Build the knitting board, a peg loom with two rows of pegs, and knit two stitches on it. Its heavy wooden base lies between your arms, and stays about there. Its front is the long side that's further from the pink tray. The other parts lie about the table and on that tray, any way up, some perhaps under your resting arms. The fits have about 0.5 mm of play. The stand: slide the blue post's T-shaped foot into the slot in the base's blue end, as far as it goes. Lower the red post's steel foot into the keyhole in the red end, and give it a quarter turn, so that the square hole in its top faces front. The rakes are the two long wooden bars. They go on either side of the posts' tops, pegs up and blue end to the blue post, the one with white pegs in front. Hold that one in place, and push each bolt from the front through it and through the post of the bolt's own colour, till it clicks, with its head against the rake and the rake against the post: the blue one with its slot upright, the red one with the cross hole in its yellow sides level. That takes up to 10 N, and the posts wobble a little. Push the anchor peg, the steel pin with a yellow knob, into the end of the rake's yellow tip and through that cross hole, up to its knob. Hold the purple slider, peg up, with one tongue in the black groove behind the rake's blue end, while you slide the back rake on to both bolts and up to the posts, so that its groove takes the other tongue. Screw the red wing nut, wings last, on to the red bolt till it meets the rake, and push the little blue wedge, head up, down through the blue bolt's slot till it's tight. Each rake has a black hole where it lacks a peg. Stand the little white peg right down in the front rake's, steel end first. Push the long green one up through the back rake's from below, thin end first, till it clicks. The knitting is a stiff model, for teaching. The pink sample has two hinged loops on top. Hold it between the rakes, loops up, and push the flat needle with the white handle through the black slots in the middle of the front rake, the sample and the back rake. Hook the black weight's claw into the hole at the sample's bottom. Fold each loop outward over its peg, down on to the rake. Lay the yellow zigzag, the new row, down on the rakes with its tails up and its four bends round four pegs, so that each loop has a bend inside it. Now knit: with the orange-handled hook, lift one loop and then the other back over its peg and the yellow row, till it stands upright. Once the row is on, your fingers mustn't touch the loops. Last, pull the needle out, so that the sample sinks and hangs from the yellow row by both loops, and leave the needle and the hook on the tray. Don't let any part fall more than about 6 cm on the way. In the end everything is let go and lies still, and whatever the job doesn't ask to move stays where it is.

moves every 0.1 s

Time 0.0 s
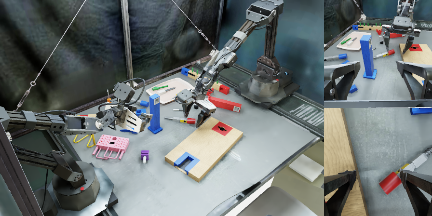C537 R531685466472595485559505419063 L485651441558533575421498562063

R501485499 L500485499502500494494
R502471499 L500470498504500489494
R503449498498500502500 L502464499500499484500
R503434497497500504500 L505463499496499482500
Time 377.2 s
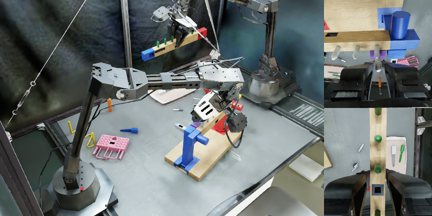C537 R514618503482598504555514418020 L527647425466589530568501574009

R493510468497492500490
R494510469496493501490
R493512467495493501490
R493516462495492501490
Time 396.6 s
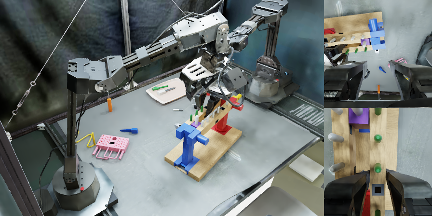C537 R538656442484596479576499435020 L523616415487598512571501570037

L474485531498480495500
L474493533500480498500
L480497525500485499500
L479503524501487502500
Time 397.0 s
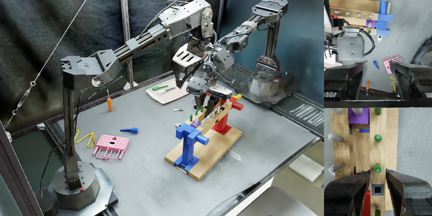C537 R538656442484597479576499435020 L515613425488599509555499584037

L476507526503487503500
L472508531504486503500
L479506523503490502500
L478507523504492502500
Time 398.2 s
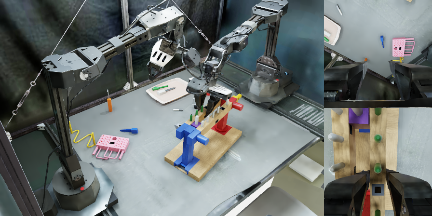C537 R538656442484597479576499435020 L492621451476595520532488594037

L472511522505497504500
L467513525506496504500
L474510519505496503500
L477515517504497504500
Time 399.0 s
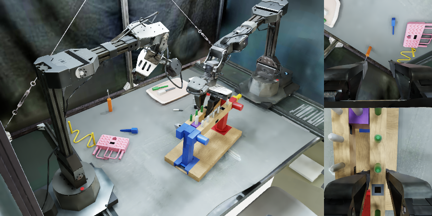C537 R538656442484597479576499435020 L478634464467590527527482594037

L498544506497497503500
L498534504497497502500
L498534501497497502500
L496540500496496502500
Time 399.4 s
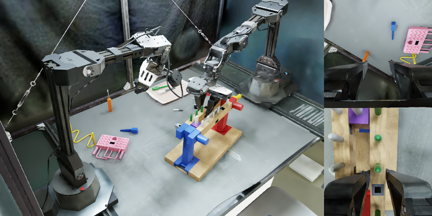C537 R538656442484597479576499435020 L478645465464590524525485596037

L497545499495496502500
L497534499496497502500
L496534497496497502500
L496539495496497502500
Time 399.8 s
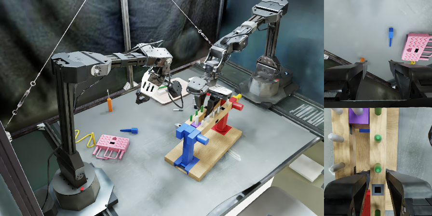C537 R538656442484597479576499435020 L478657465462591519523489597037

L496545493495497501500
L495533495496497501500
L495531494496497501500
L494531492496497501500
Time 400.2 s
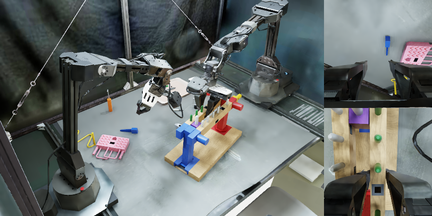C537 R538656442484597479576499435020 L478668464461591515521493597037

L494532491496498501500
L494527493497498501500
L494522493497498501500
L493519493497497501500
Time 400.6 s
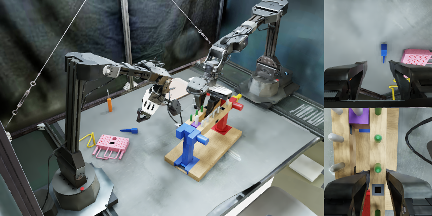C537 R538656442484597479576499435020 L478676462461591512521496598037

L493516494498498501500
L494514494498498501500
L494513495498498501500
L495512494498498501500
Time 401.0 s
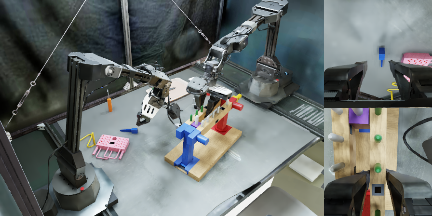C537 R538656442484597479576499435020 L478680461461592510520498598037

L494512495498498501500
L494511495498498501500
L494508495
L494505496
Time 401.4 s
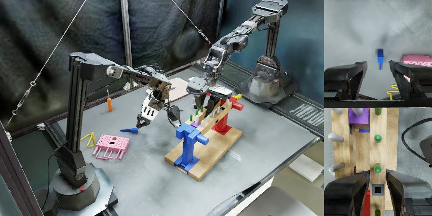C537 R538656442484597479576499435020 L478682460461592509520498598037

L494504496
L494504496
L495504497
L494504497
L495504497
L494504497
L494504497
L494503497
L494503498
L495503497
L495503497
L495504497
L492510497
L489516498
L490514497
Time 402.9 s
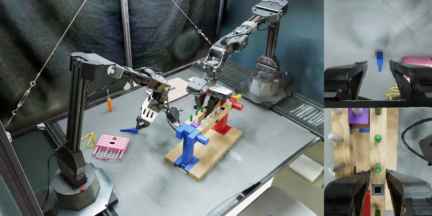C537 R538656442484597479576499435020 L477684460461592509520499598037

L489513498
L490513498
L489514498
L491511498
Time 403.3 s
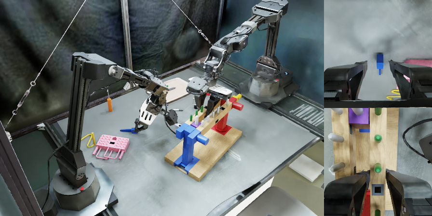C537 R538656442484597479576499435020 L475688460461592509519499598037

L491510497
L491510498
L490511497
L490512498
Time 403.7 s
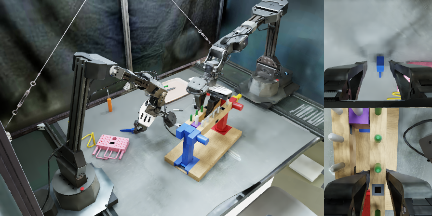C537 R538656442484597479576499435020 L474690461461592509519499598037

L491509498
L493506497
L494504496
L494503496
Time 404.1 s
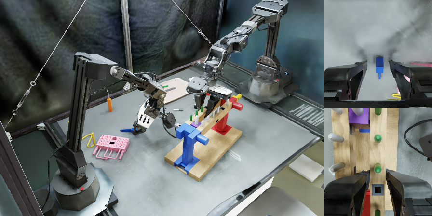C537 R538656442484597479576499435020 L473691461461592509519499598037

L495502498
L495502498
L496502498
L497502498
L496502498
L497502498
L497502498
L496502498
L496502498
L496502498
L496502498
L496502498
L498502499
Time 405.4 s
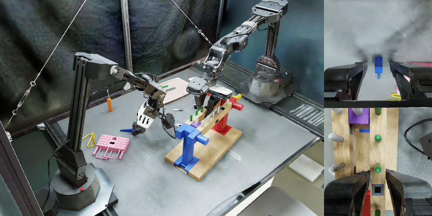C537 R538656442484597479576499435020 L473692460461592508518499598037

L499501499
hold
hold
hold
L499501499
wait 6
L500500500500500500463
L499500500500500500463
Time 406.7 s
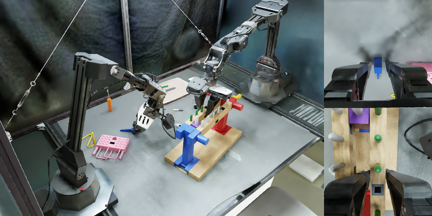C537 R538656442484597479576499435020 L472692460460591508518500598018

L500500500500500500478
L500500500500500500489
L500500500500500500489
L499500500500500500489
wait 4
L500488500
L500475500
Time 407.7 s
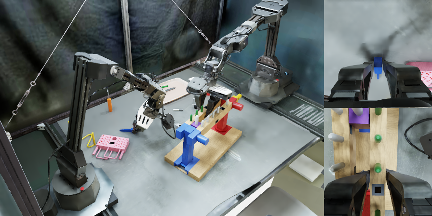C537 R538656442484597479576499435020 L472691459459591507518500598012

L502458502501500499490
L506444505503500496490
L509435504505500492490
L511431501506499488490
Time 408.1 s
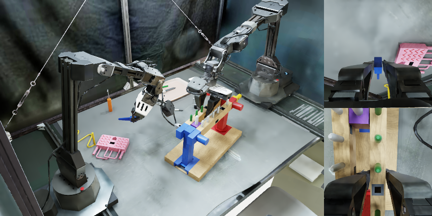C537 R538656442484597479576499435020 L472673459463593509518498598012

L513431493504500484490
L515433486502501481490
L517440479499503478490
L519445476498504477490
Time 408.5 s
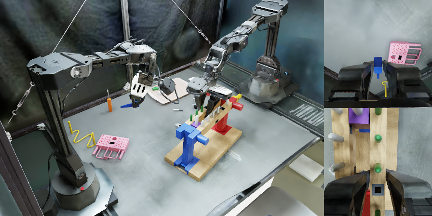C537 R538656442484597479576499435020 L477653453484598509519494598012

L522453474496505477490
L523458472495507478490
L524462472494508479490
L525465472494509479490
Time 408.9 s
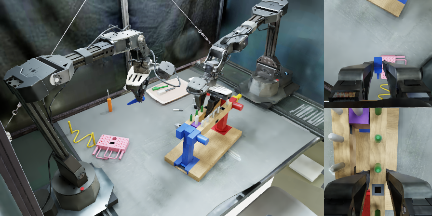C537 R538656442484597479576499435020 L484640443509600502526495597012

L526467473494510479490
L526468473494511480490
L526469474494512480490
L527470474493512480490
